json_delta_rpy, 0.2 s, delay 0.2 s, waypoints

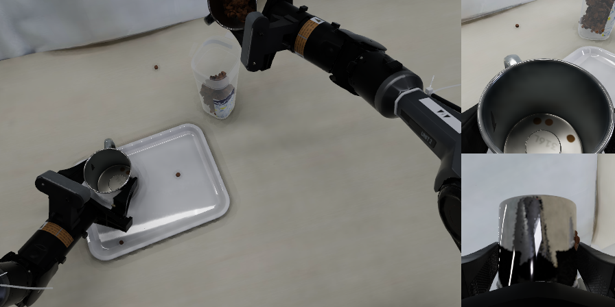R 570 -154 232, 83 48 -27, -43 26 -86, 79. L 404 117 59, 70 -58 -41, -64 -77 0, 79. Camera 131 -25 773, 34 -9 -94, -25 -97 0

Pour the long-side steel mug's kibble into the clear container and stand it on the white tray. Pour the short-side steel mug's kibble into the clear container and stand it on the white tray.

{"right": {"position": {"x": -0.6, "y": 0.2, "z": -0.5}, "rotation": {"roll": -0.5, "pitch": -0.4, "yaw": -0.1}, "grip": 0.55}, "left": {"position": {"x": -1.7, "y": 2.5, "z": -1.6}, "rotation": {"roll": 0.1, "pitch": -0.2, "yaw": 0.1}, "grip": 0.55}}
